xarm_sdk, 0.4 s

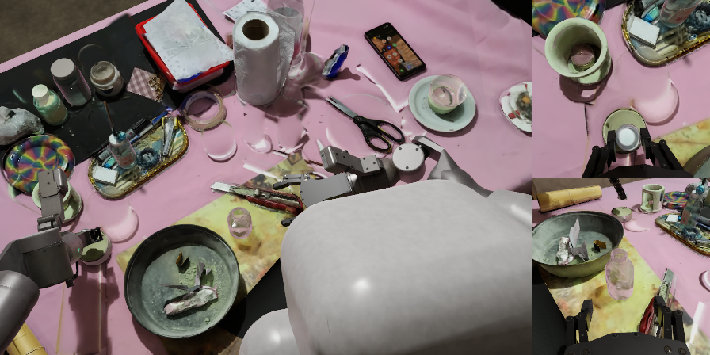R 371 9 92, -1 95 -31, 100 1 0, 72. L 383 402 81, 46 4 -89, 9 -100 0, 30. Camera 5 113 1034, 41 -8 -91, -19 -98 0
right.set_servo_cartesian([371.1, 9.2, 92.2, 179.5, -72.1, 91.1])
right.set_gripper_position(843)
left.set_servo_cartesian([383.4, 401.9, 81.1, 179.8, -27.4, 5.0])
left.set_gripper_position(353)

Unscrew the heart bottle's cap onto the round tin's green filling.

right.set_servo_cartesian([371.0, 9.5, 92.4, 179.6, -72.2, 91.1])
right.set_gripper_position(850)
left.set_servo_cartesian([383.1, 405.9, 47.2, 179.9, -27.4, 5.0])
left.set_gripper_position(0)
